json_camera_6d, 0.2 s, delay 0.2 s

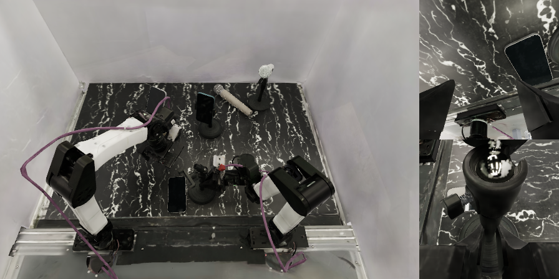R -28 162 921, -98 5 18, 6 -82 57, 16. L -193 88 930, 3 43 90, 89 40 -22, 90. Camera 939, 2 -54 -84
{"right": {"position": [-0.028, 0.162, 0.921], "rotation": [-0.174, -0.571, -0.803, 0.063, -0.820, 0.569], "gripper": 0.016}, "left": {"position": [-0.193, 0.088, 0.930], "rotation": [0.460, -0.807, 0.371, 0.888, 0.405, -0.220], "gripper": 0.090}}

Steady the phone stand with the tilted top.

{"right": {"position": [-0.008, 0.160, 0.924], "rotation": [-0.179, -0.570, -0.802, 0.092, -0.821, 0.563], "gripper": 0.000}, "left": {"position": [-0.198, 0.153, 0.936], "rotation": [0.270, -0.754, 0.599, 0.961, 0.253, -0.115], "gripper": 0.091}}
